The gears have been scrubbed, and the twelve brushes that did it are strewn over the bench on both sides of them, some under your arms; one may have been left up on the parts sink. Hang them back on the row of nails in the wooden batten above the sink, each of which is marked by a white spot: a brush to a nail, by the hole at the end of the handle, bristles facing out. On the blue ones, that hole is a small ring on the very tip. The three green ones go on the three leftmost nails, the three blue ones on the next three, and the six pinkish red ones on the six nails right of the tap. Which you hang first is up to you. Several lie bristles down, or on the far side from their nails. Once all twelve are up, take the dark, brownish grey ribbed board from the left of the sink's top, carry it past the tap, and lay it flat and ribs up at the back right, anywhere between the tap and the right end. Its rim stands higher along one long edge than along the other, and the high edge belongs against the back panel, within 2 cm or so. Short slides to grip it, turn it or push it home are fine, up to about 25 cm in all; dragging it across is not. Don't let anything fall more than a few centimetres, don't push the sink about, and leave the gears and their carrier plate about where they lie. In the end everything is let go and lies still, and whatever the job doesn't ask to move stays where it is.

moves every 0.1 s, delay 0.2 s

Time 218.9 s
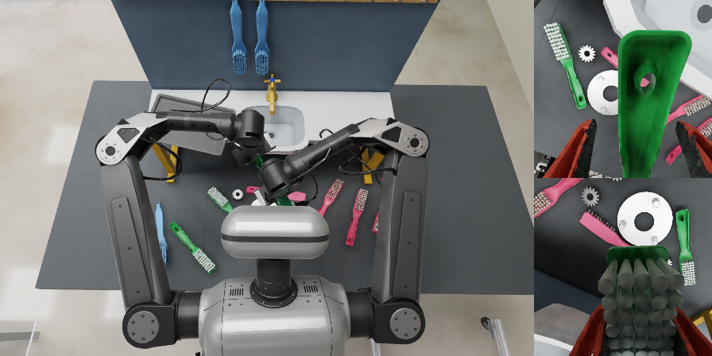C566 R510715334503597523413514453034 L496710358504597523585485550048

L498500501500500501476
L498500501500500501476
L498500500500500501476
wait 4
R501500500500500500526
R501500500500500500526
R501500500500500500522
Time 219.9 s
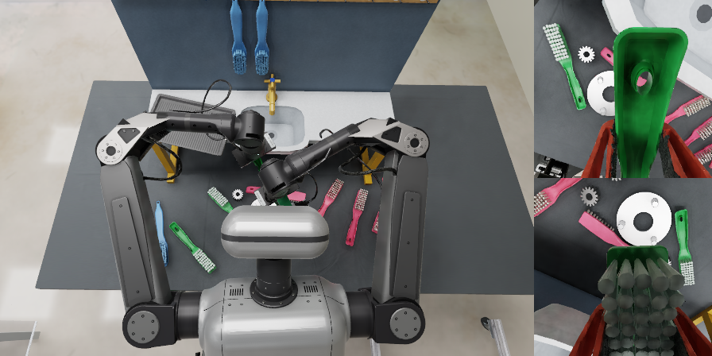C566 R510715334503597523413513453036 L496710358504597523585485550026

R499500499500499500505 L503500500
L503500500
hold
hold
R499494498
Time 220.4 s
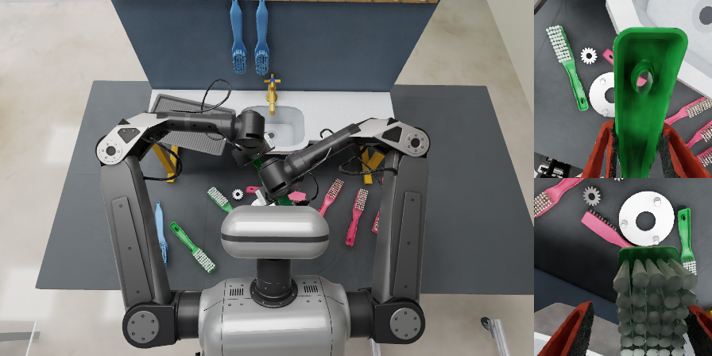C566 R511715334503597523413514453059 L495710358503597523586486550026

R499487496
R498474494
R498465494
R514478491498504502491 L490501510507504501490
R530496488495509503491 L479503520513508503490
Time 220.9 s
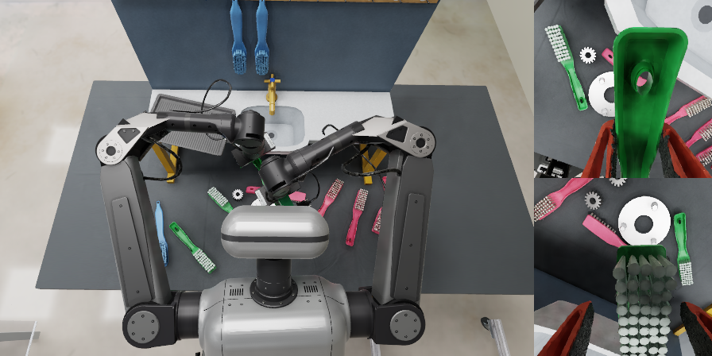C566 R511709332504598522413514453059 L495710358503597523586486550026

R545520491492513504495 L465494529520511506490
R550535497492515506500 L458485534524513508490
R552546500492516506500 L459468534525510508490
R552549501492517504500 L462456532524507506490
R552551501493517503500 L470444529524505505490
